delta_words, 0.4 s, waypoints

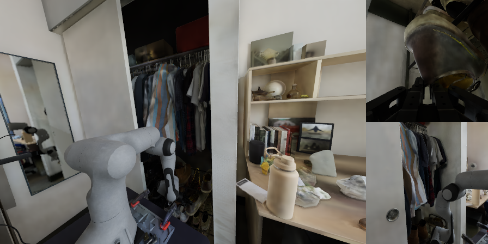R 8 844 790, 75 65 11, -12 -3 99, 7. Camera 494, -1 17 99, 100 7 0

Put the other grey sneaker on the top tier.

R left 39 up 91 near 102 tipnear 10 ccw 1 tipleft 14 close 7
